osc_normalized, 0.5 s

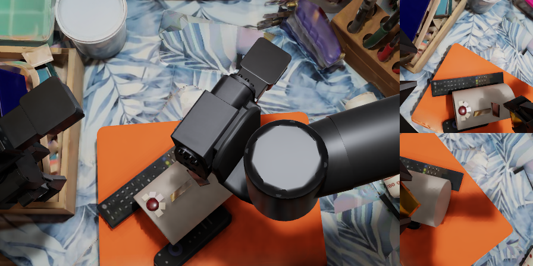R 307 -25 196, 0 0 -100, -62 -78 0, 46. L 294 190 254, 14 -24 -96, -87 -50 0, 36. Camera 140 1 998, 25 -1 -97, -5 -100 0

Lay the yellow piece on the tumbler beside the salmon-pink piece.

[0.017, 0.022, -0.066, -0.002, 0.001, -0.097, 0.33, 0.000, 0.000, 0.000, 0.000, 0.000, 0.000, 0.31]
